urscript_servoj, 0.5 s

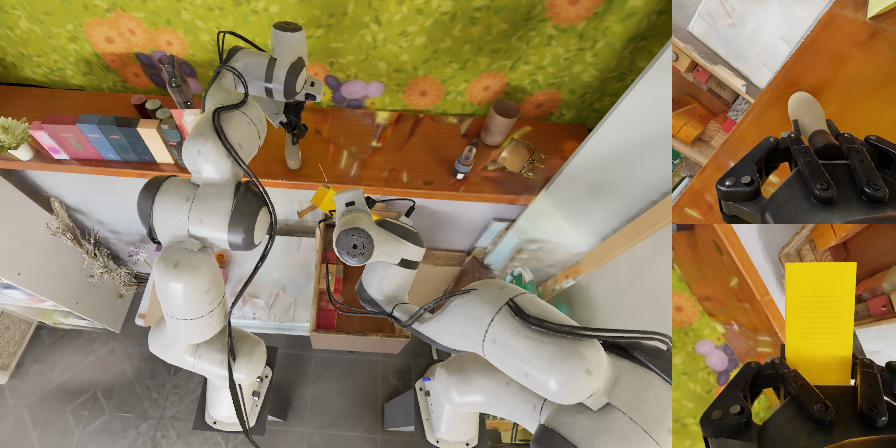R joints 23 -31 25 -152 -35 146 12, 368 -1 463, 65 -4 -76, -65 48 -58, 61. L joints -13 17 4 -88 1 102 39, 630 211 471, -4 5 -100, 77 64 1, 33. Camera -148 35 1288, 51 2 -86, 7 -100 2
servoj([0.4094, -0.5449, 0.4356, -2.6574, -0.6115, 2.5451, 0.2129]) # right
rq_move(78) # right
servoj([-0.2213, 0.2898, 0.0638, -1.5439, 0.0134, 1.7836, 0.6876]) # left
rq_move(158) # left

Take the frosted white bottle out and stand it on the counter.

rq_move(196) # right
servoj([-0.2205, 0.2896, 0.0641, -1.5368, 0.0127, 1.7601, 0.6893]) # left
rq_move(254) # left
